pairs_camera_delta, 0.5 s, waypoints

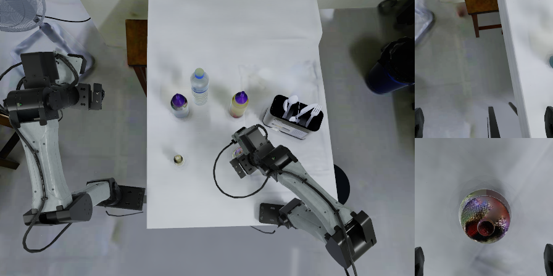R 136 61 988, -18 1 98, 80 -58 15, 98. L -342 -129 805, 3 -25 97, 99 11 0, 98. Camera 1081, 2 -23 -97

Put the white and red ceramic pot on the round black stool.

R: position x=-10 y=+4 z=+83 rotation rx=-0.2 ry=+0.3 rz=-0.3
